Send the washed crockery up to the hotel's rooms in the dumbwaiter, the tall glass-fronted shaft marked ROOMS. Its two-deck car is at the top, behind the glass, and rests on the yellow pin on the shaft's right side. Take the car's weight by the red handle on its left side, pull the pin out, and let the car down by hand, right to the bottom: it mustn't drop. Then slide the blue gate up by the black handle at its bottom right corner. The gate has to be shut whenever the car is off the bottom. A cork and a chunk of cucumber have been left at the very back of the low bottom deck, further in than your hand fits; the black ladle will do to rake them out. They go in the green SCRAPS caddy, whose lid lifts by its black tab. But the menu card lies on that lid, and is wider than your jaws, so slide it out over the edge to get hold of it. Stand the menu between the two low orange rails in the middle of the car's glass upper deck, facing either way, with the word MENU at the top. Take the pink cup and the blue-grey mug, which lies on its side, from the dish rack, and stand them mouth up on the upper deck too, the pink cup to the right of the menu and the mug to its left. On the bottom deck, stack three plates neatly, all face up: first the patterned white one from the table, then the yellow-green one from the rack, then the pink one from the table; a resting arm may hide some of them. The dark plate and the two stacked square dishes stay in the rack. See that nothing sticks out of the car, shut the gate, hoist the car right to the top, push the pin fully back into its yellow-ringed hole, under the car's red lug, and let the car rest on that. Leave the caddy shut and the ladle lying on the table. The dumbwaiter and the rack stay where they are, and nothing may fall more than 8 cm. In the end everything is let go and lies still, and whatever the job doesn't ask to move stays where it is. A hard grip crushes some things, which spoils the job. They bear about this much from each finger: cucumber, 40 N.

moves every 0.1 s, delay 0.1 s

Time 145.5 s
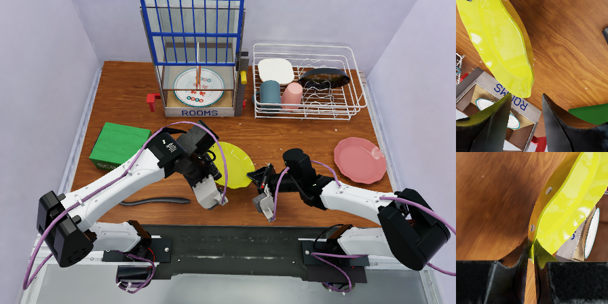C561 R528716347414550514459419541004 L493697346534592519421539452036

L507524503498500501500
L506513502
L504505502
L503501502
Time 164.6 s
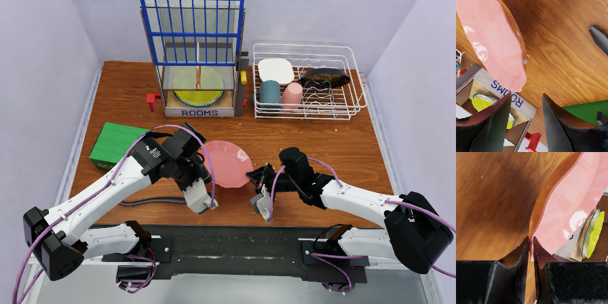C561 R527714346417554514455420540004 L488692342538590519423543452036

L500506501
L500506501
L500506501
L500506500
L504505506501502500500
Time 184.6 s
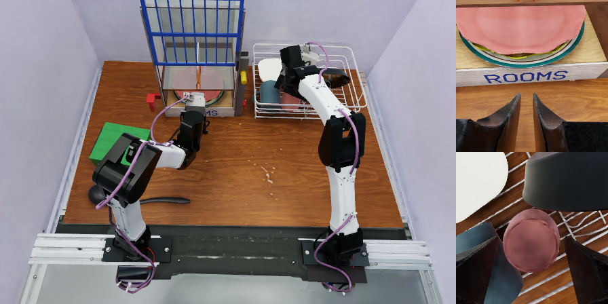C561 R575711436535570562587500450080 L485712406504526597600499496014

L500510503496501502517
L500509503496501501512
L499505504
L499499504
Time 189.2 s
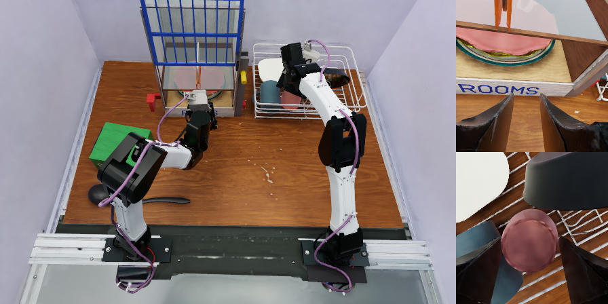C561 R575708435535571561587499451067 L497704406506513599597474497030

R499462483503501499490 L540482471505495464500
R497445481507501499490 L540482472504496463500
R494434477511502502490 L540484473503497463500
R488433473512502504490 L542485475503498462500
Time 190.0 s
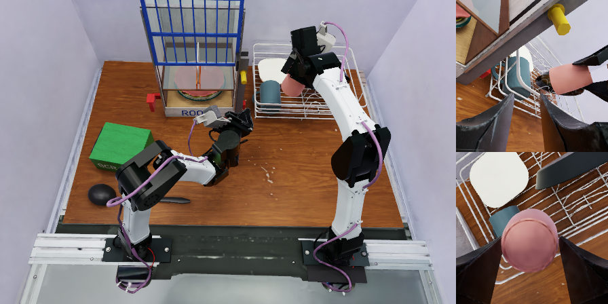C561 R570677425526563573585520452067 L525688394509494599557419490030

R472498481500506553490 L545491480498504463500
R474506487497507557490 L546493482498506464500
R475506492495508559490 L539497492497507467500
R473503492494507560490 L534500502497507469500
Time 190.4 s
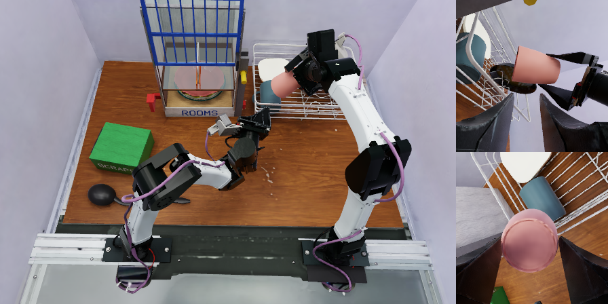C561 R565675417498570571560557445067 L541679389510486598516403484030

R470498491492506561490 L522507512496505476500
R469493490491505561490 L513512518496503482500
R473494490489505558490 L506517514495502491500
R477499488487505554490 L503518509495502497500
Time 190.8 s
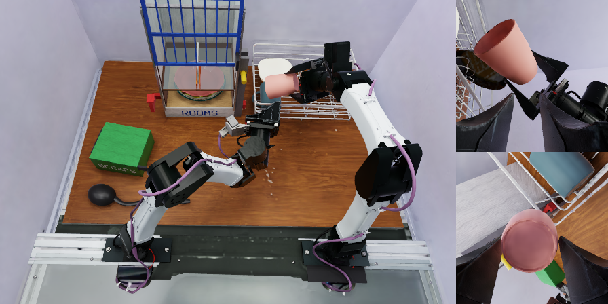C561 R561677414472570566524571434067 L546676392509482598492402483030

R482503488487504544490 L503518504495502502500
R486506489488503535490 L505518500496502504500
R488499494493501523490 L507518499496502505500
R491495496497500515490 L507519499496502506500
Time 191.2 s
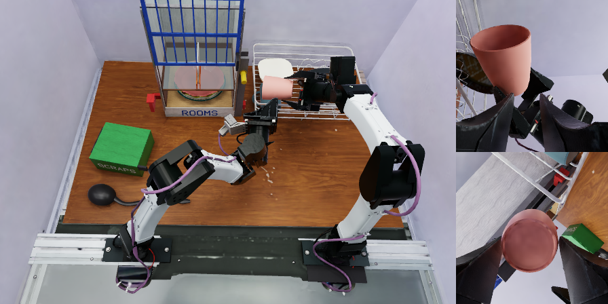C561 R558681411451565559492564424067 L545676394507482598487402483030

R493493498500500510490 L507519499496502506500
R495495498501499507490 L506517499496502506500
R496497498501499505490 L505513499497502505500
R497499497501499504490 L503509498498501503500
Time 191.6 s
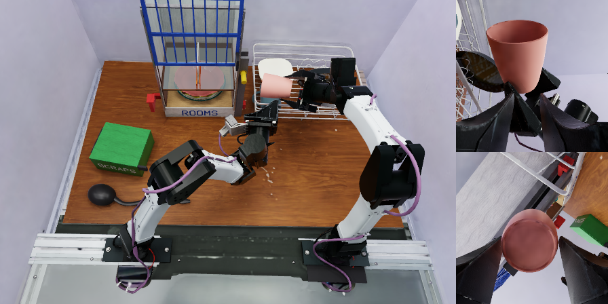C561 R557680411447561559487562423067 L546679395509484598490402485030

R498500497500499503490 L501506498
R499500498 L500503498
L500503498
L500502498
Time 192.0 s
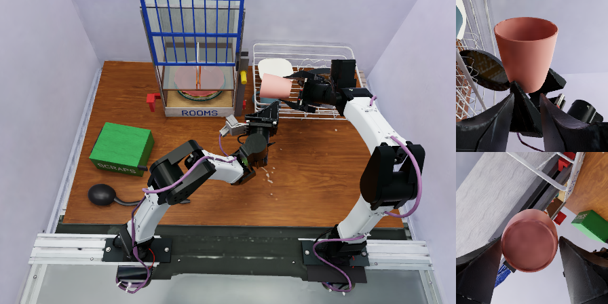C561 R556680410445560558486562423067 L546680395510486598491401486030

L500502498
R500502500 L500502498
L499502499
hold
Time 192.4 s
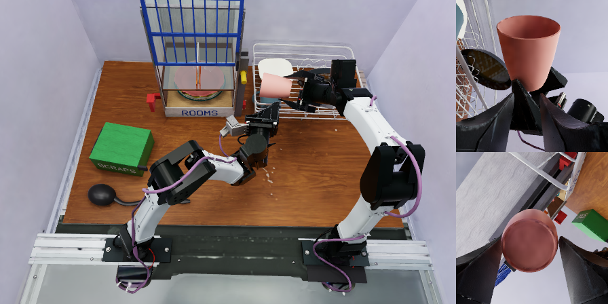C561 R556679410444559558485562423067 L547680394510486598492401487030

hold
hold
hold
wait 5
L501504504499500501540
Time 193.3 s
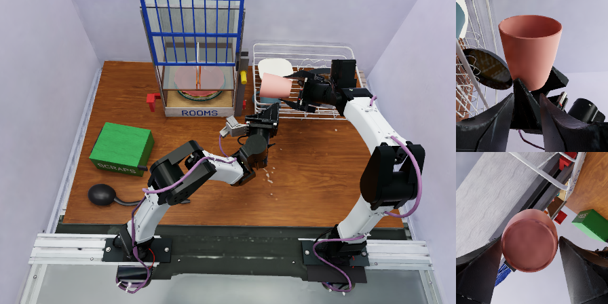C561 R556679410444559558485562423067 L547680394510486598492401487030

L503510507499501503540
L503510507499501502540
L502506506499501502517
L501498505500501500512
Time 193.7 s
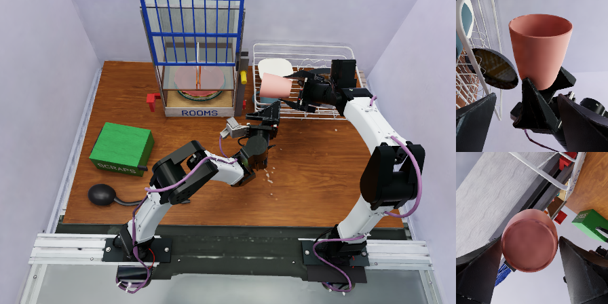C561 R556679410444559558485562423067 L547685395511488599494401488081

L500493505
L500493505
L500493505
L501493504
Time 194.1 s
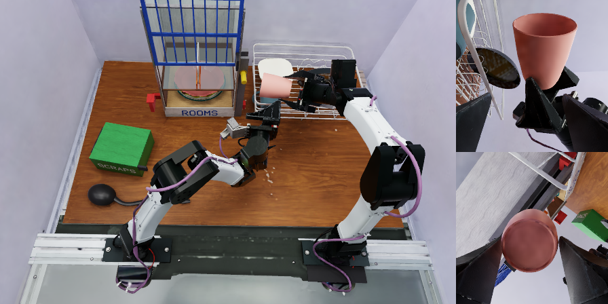C561 R556680410444559558485562423067 L547685394511488599494401488084

L501493503
L501487509
L502483513502500498500
L502483520
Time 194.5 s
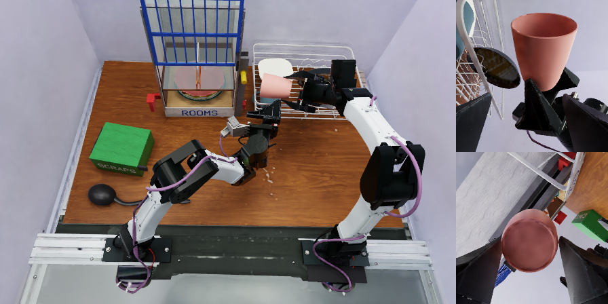C561 R556680410445560558485562423067 L548684396512488599494401488084

L502488524
L502495526
L503503525
L504507521499500502500
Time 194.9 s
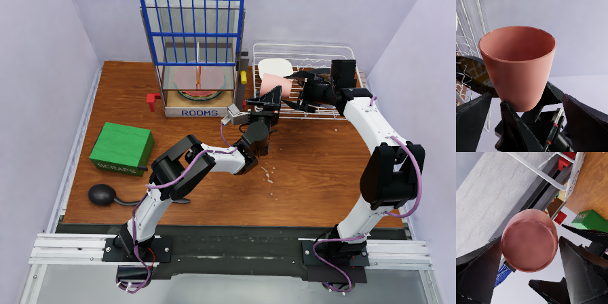C561 R556680410445560558485562423067 L547676404510484598491402485084

L504507516
L504506509
L504506504
L504505501
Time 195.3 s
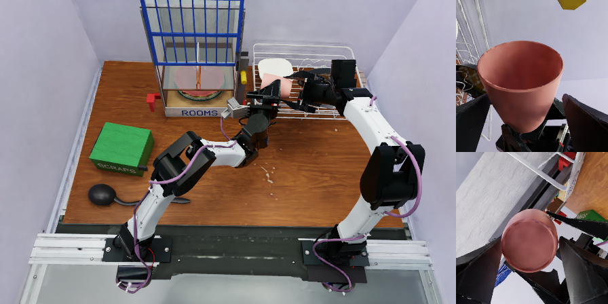C561 R556680410445560558485562423067 L547677409510485598492401486084

L503505501
L502505500
L502506500
L502505500
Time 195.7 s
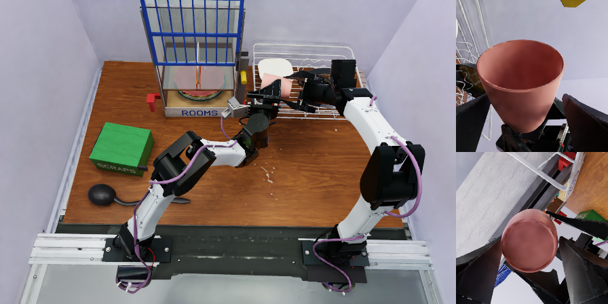C561 R556680410445560558485562423067 L548677409510485598492401486084

L501503500
hold
L500498499
L500497499
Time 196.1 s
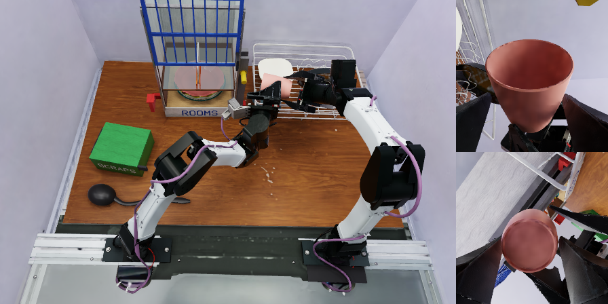C561 R556680410445560558485562423067 L548679410511486598493401487084

L500497499
L500497499
L500498499
L500498499
L500498499
L500498499
L500498499
L500498499
L500498499
L500498499
L500498499
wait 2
L500499500500500499460
L500499500500500499460
L500499500500500499460
L500501500500500500460
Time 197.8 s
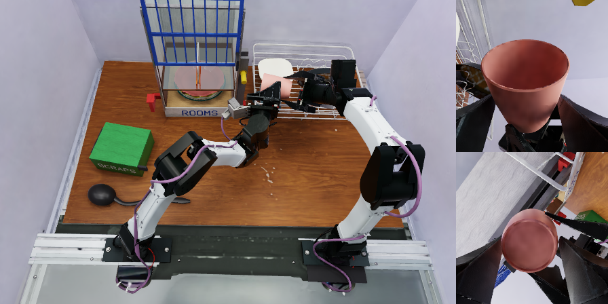C561 R556680410445560558486562423067 L548678409511485598492401486072

L500501500500500500460
L500501500500500500460
hold
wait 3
R500499500501500500520
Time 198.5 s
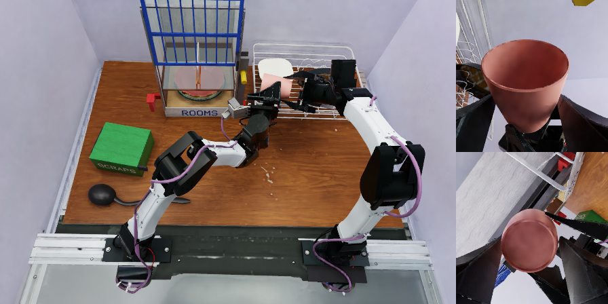C561 R556680410445560558486562423067 L548678409511485598492401486072

R500499500501500500520
R500500500501500500519
hold
hold
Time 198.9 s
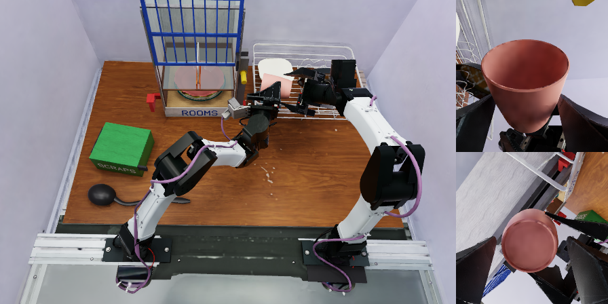C561 R556680410445560558486562423085 L548678409511485598492401486072

hold
hold
hold
R500502498
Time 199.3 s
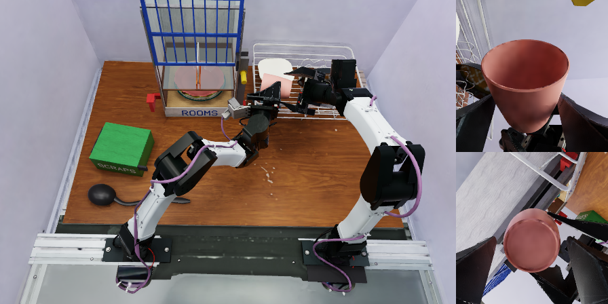C561 R556679411445559559485563424085 L548678409511485598492401486072

R500502498
R500502498
R503501491497499500500
R507499484496498500500
R514494476497497497500
R522489469499496494500
R525487472505493486500
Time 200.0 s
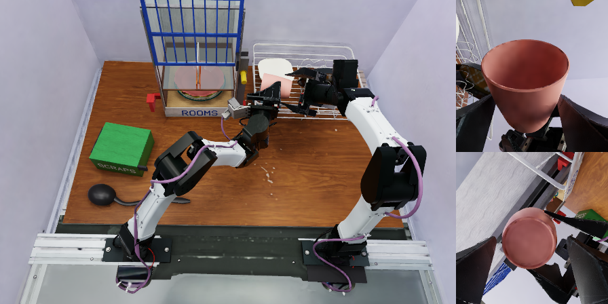C561 R559678408445560558487562423085 L548678409510485598492401486072

R524489478510489479500
R514503488511484473500 L491501491501495512490
R508511499513481468500 L482500482502491525490
R504515506514479466500 L469500463502489540490
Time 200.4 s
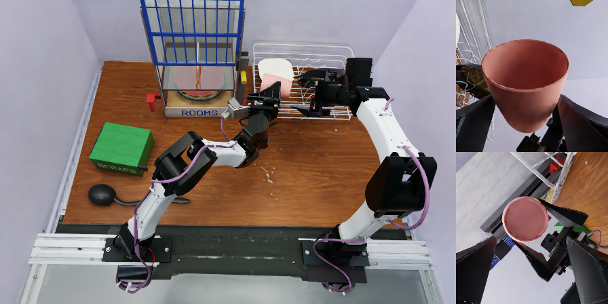C561 R564675404449563559504570429085 L547679409510486598496401486072

R503524510513478464500 L460491448502488549490
R500530510510476463500 L451472440505489553490
R501530509509476463500 L449464440507489555490
R502526510510475463500 L447473450507490558490
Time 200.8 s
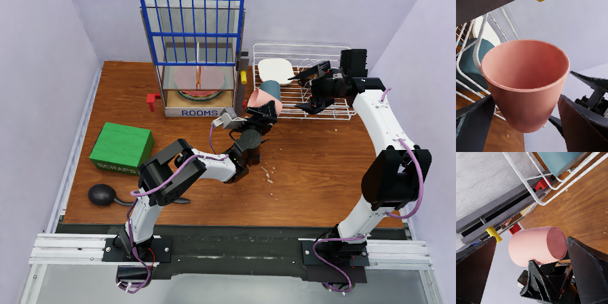C561 R563679407456568559539573444085 L538682394509490599541410487072

R504525509510475463500 L447487460506491561490
R504524509509474463500 L445498480505491563490
R504524509509474463500 L444502496505492563490
R502523512509474464500 L440506520504491559490
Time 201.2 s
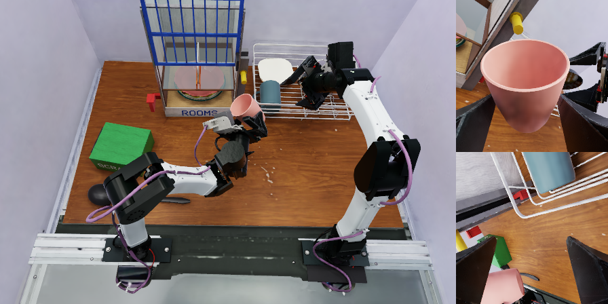C561 R562684411465574558574559468085 L523676381508487599585449486072

R501523515509475465500 L436511539502490556490
R497527519507478470500 L444512550501491544490
R494533522505480474500 L458511549499494534490
R496534518501486481500 L479508539499498522490
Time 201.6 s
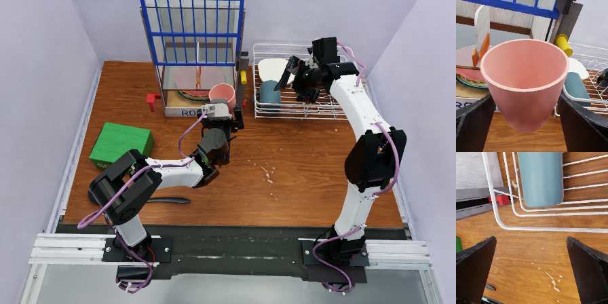C561 R559691416472577557592539492085 L503679395500488599599489499072

R498532515500491486500 L494504531499501514490
R501519509500496491500 L500498519500502508490
R502507506501498494500 L500496510500502505490
R501500506502499496500 L499496505500501503490
